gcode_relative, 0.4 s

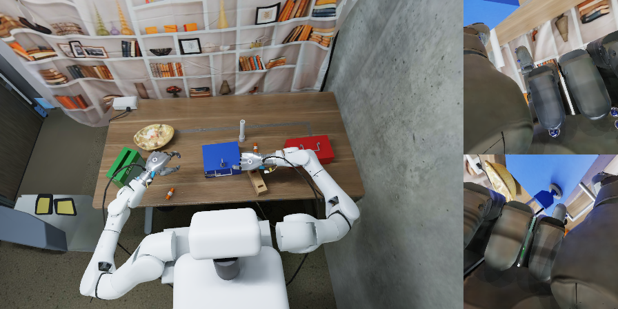R 432 -87 140, 46 31 -83, -13 -90 -42, 37, tips -57 -137 236, -55 -182 235, -27 -142 137, -6 -143 132, 16 -145 129. L 449 217 207, 34 -46 -82, 90 -8 43, 34, tips -49 148 227, -48 191 228, -21 153 127, 0 156 123, 20 157 118. Camera -143 -14 1345, 47 -3 -88, -8 -100 -1

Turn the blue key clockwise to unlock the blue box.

T1 G91 G1 X-2.0 Y28.4 Z-1.1 A-11.0 B-9.6 C4.4 S40.0
T2 G91 G1 X2.8 Y40.0 Z-4.4 A-10.4 B8.3 C8.3 S35.8
